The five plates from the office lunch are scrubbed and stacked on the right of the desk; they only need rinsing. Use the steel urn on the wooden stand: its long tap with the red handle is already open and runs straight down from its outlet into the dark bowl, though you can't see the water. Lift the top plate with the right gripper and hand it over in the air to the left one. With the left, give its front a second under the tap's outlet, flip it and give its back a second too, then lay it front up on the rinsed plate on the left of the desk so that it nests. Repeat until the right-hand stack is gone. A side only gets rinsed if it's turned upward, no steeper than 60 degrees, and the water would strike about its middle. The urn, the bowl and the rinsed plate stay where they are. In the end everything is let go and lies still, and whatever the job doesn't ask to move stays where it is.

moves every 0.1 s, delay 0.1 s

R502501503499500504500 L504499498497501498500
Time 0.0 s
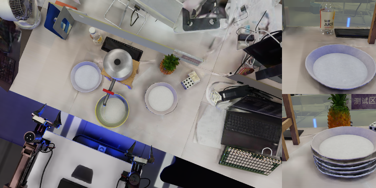C586 R507835204526505597596506474088 L376838254544508589590500456088

R505502506498500508500 L508497496495503496500
R514502516496501524486 L524491488485507488500
R521500526495502538486 L538485480475510482500
R526501535494505548471 L548482475466509479500
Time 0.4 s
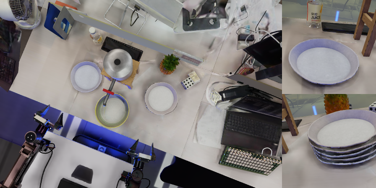C586 R511840208525519595593523471079 L383836250552516584585486450088

R527503539492509553478 L551483473460507479500
R529506539490515553468 L552483472457505482482
R530511538487519553478 L552483472457503485482
R530515535485523550474 L552484471457500489472
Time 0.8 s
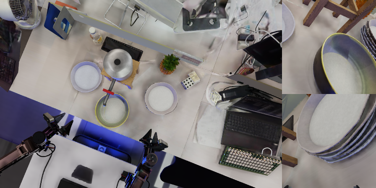C586 R522843223517547587555568452040 L404828239568539562571444458076

R528515533484525547484 L553484470456498493480
R520512523487521535490 L553484470458496497474
R513509514490516524500 L552484469459495500483
R505505505494509513500 L540488474467494503488
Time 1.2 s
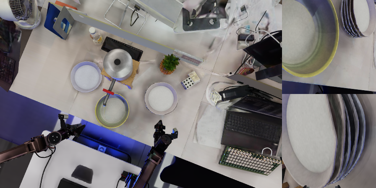C586 R531849235508570571498571430017 L429819227571563532566425500036

R502502501498504505500 L530492480474495504495
L514497489486496504500
L504500494493498502500
L499499498
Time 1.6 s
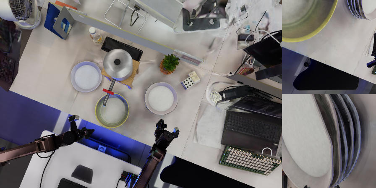C586 R531849235507571570492570429017 L437817222567571521569430518032

hold
hold
hold
hold
hold
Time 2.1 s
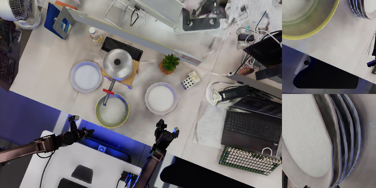C586 R531849235507571570492570429017 L437817221567571520569430520032

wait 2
R500502502
R499504504
R498511511
R496518517
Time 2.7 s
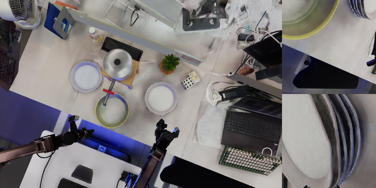C586 R531851237508572569492570429017 L437817221567572520569430520032

R496520517
R497517515
R499511512
R500507510
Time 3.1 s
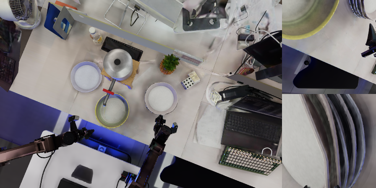C586 R530857242507572569492570429017 L437817221567572520569430520032

R500505511
R501504513
R501504512
R501504511
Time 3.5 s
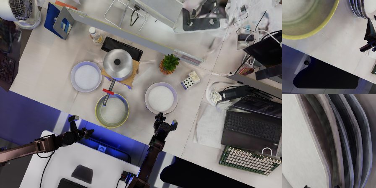C586 R530860246507572569492570429017 L437817221567572520569430520032

R500503508
R500501505
R500501502500500500484
R499501500500500500484
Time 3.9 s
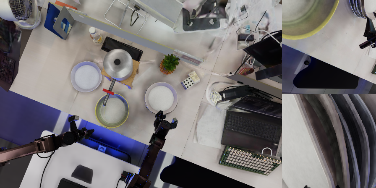C586 R531861248507572569491569429012 L437817221567572520569430520032

R499500500500500500495
hold
R499498500
R499496500
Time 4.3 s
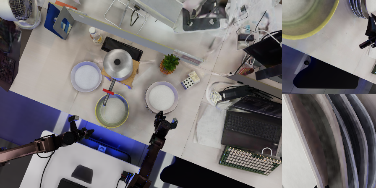C586 R531862248508572569491569428003 L437817221567572520569430520032

R498483498
R498470497
R498467497
R498474496
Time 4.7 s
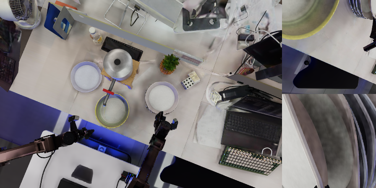C586 R531855247508572569491569428003 L437817221567572520569430520032

R498488496
R499495498
R499497500
R499497501
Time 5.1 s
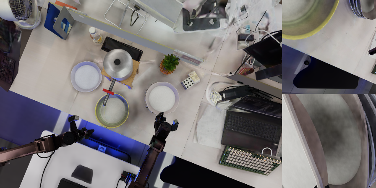C586 R531851246508573568490568428003 L437817221567572520569430520032

R498496502
R498496502
R498497501
R499498501
hold
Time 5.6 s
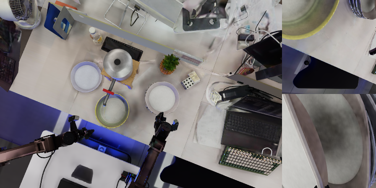C586 R530851246508572568491569428003 L437817221567572520569430520032

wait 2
R496498498
R492497495501499500499
R475493483500495500499
R460491473500493500499
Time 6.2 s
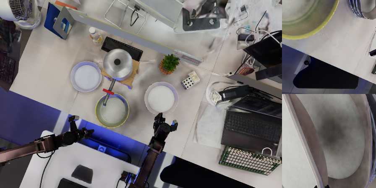C586 R528849244507572569493570429003 L437817221567572520569430520032

R447487465499490501499
R443488461499490501499
R441489459498489501499
R442489460497490501499
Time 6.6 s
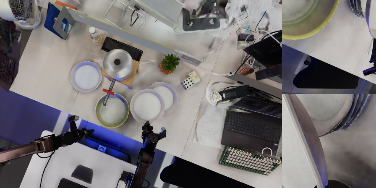C586 R504841230495570572504572430003 L437817221567572520569430520032

R444490460497491500499
R444491459497491500499
R449493462497492500499
R454494465496493500499
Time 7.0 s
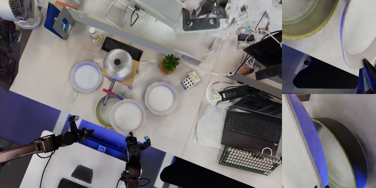C586 R484835217485569571515572432003 L437817221567572520569430520032

R472498477496497500499
R487501487497501500499
R498502496498503499499
R502502499
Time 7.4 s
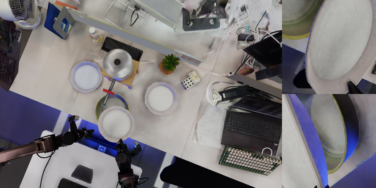C586 R472833209480571568519571432003 L437817221567572520569430520032

R503502500
R503502500
R503503500
R503503500
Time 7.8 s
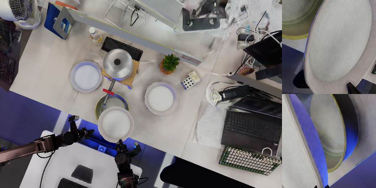C586 R472833208480571568519571432003 L437817221567572520569430520032

R502502500
hold
hold
hold
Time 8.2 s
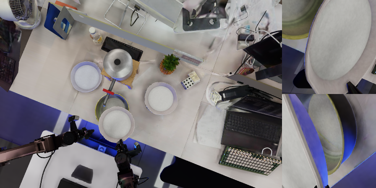C586 R473833208482572567518570431003 L437817221567572520569430520032

hold
L501503500
L503506500
L512517502
L519527503
L523531504
L525528505
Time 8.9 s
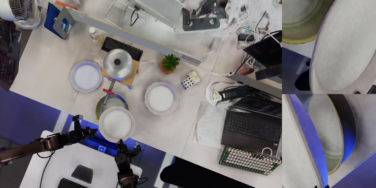C586 R473833208482572567518570431003 L442826222566573519570431520032

L519517504
L512508503
L505501502
L502501502
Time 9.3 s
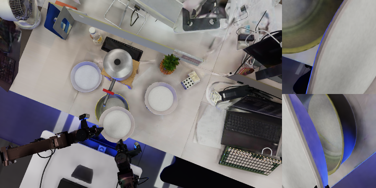C586 R473833208482572567518570431003 L448831223567572519569431520032

hold
hold
L500501501501499500468
L500501501501499500468
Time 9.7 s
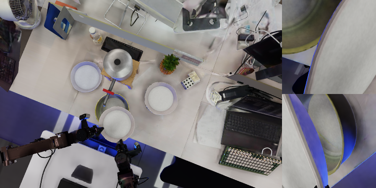C586 R473833208482572567518570431003 L448831223567572519569430520025

L500501501501500500483
hold
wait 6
R500499501501500500520
R500499501501500500520
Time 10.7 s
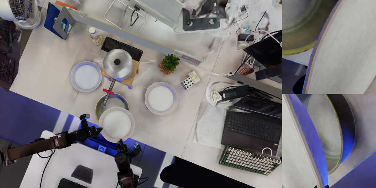C586 R473833208482572567519570431005 L448832223567572520569430519003

R500501500500500500513
R500503498
R500503498
R501503499
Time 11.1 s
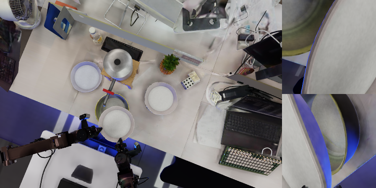C586 R473833209482571568518571432020 L448832223567572520569430519003

R501503499
R501500496
R501496493
R507489489 L498499503500499499498
R513483487500501500500 L496500508500498498498
R528494499500504500500 L485502527502496494498
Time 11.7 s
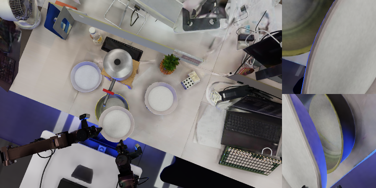C586 R475830206483571568517570431020 L447832224566572520569430520003

R540508512500506500500 L477503543503493490498
R548519525500507500500 L474502551505492489498
R550522533501507500500 L477500550506493488498
R553522537503507499500 L485498534505496491498
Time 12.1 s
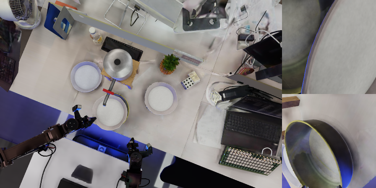C586 R492835211491573568508568427020 L437835240570565530560424525003

R554521538504508499500 L493496519504499494498
R555521539504508499500 L500495505502502496498
R555521539504508499500 L502496501501502497498
R551516536504508499493 L502497500
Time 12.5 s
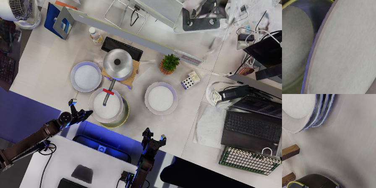C586 R516848226501574567496567426020 L434835247573560534554420525003

R548513534504507498493 L501497500
R532506524504505499500 L501497500
R517501514503503499500 L501497500
R506496507 L501498500
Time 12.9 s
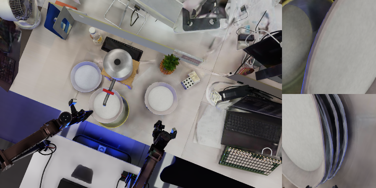C586 R529853234507573568491569428015 L434835247573559534554419524003

R504496504
R502496503
R502496503
R502496503
R502497502
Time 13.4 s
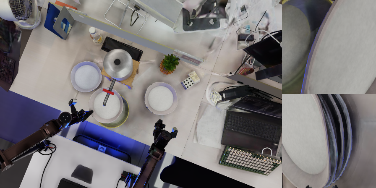C586 R529853235507572569491569428015 L434835247574558534553419524003

R501497502
hold
hold
hold
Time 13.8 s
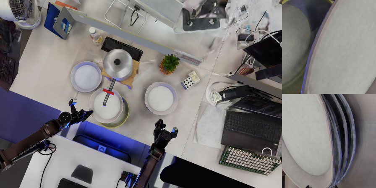C586 R530852235508572569491570429015 L434835247574558534553419524003

hold
L500501497503503502498
L500501493506506503498
L501501481520519506498
L501501471532531509498
L502493470544538508498
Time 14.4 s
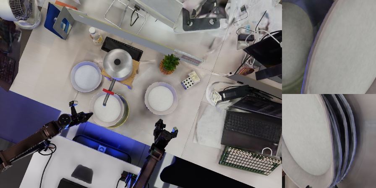C586 R530852235508572569491570429015 L434835241577557530561421495003

L503486473551539505498
L503479481556535501498
L503475487558531498498
L503472496560524497498
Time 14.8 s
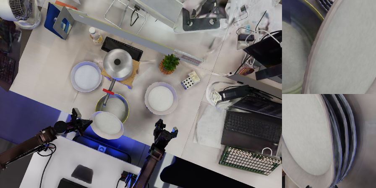C586 R530852235508572569491570429015 L433831233586544525548445432003

L504471500561520496498
L503472507562513496498
L503473510562509497498
L502477516563503499498
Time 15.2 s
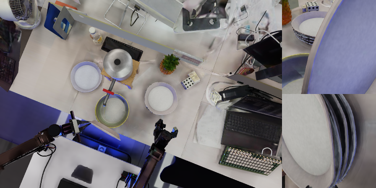C586 R530852235508572569491570429015 L434822235594517528525519405003

L503481518564500500498
L502488520564495504498
L502491521564492506498
L502497522561489508498
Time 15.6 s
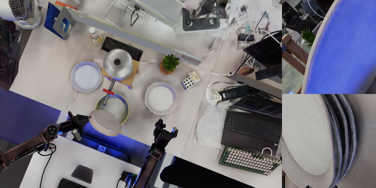C586 R530852235508572569491570429015 L435819242594499534523577440003

L501501522558488510498
L500500516542490508498
L499498510528493505498
L499498504514496502498
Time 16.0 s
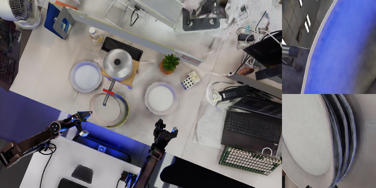C586 R530852235508572569491570429015 L436820249591487540515599499003

L500499502505498501498
hold
hold
hold
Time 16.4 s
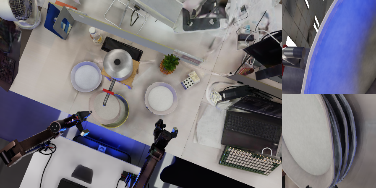C586 R530852235508572569491570429015 L436819250590485540513599508003

L500501502
hold
hold
hold
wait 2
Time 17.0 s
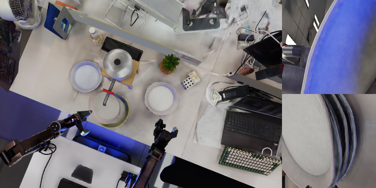C586 R530852235508572569491570429015 L436819250590485541513599508003

hold
R500503501 L497499501496501498498
R500505503 L493498502493501497498
R499513510 L480496505477504491498
R498521515 L469496508463507486498
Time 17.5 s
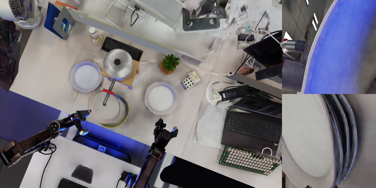C586 R530853237508571570491570429015 L433818252590484542517598500003

R499521515 L462500512450508483498
R500518513 L461505513443508483498
R501512511 L462512514439506483498
R501508509 L465517514437503483498
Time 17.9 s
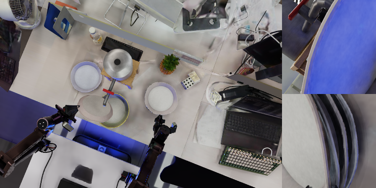C586 R529861242508572569491569429015 L418817257589490545536575445003

R502504510 L468523516437499484498
R502504511 L471525517437496484498
R501505511 L474530519438491485498
R501506510 L477533519438488485498
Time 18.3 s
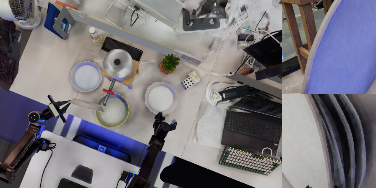C586 R530863246508572569491570429015 L405824264585508551551508414003

R501503507 L482538521439482486498
R501501504 L486541522440478486498
R501501501500500500486 L490544524442472487498
R500502499500500500486 L492546525444468488498
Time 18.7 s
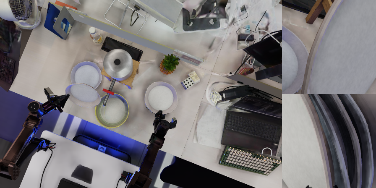C586 R530865248508572569491569429009 L399837273575535556564442450003

L497547526448463488498
L502548525450461489498
R500499499 L504543520461466491498
R500497498 L504538514470472494498
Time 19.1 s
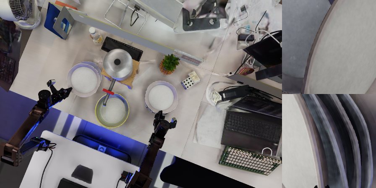C586 R530865248508572569491569429003 L399856284553566554558426534003

R499484496 L502526506483484496498
R498472494 L500516501493493498498
R499469495 L501507499
R500475496 L501504499
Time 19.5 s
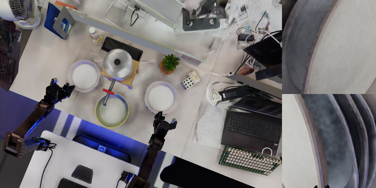C586 R530859247508572569491570429003 L400862286547572551549430552003

R499488496
R499495497 L500502498
R500498498 L500501498
R500497499 L500502498
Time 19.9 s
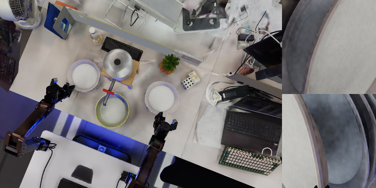C586 R530855246508572569491569428003 L400863287547571552549430552003

R500497499 L500501498
R500497500
R500498500
hold
